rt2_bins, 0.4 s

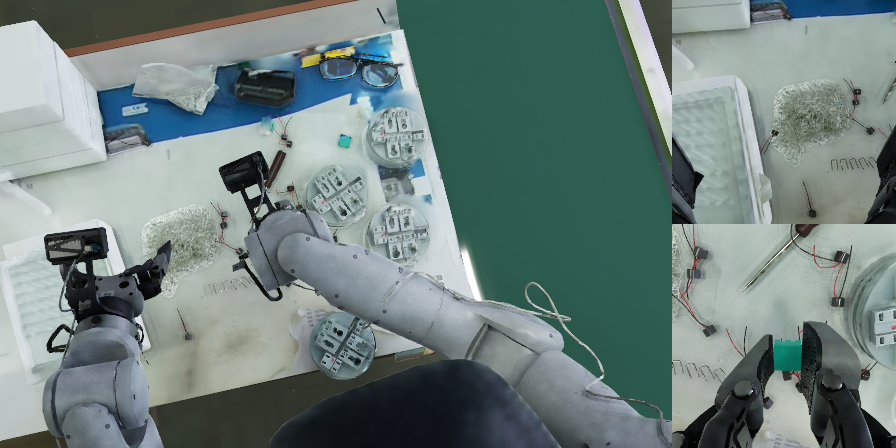R 466 28 71, 40 5 -91, 12 -99 0, 17. L 456 244 211, 80 -11 -59, -15 -99 -1, 121. Camera 203 10 1148, 21 -7 -98, -30 -95 0

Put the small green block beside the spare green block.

0 190 73 125 129 127 100 255 128 128 128 128 128 128 0
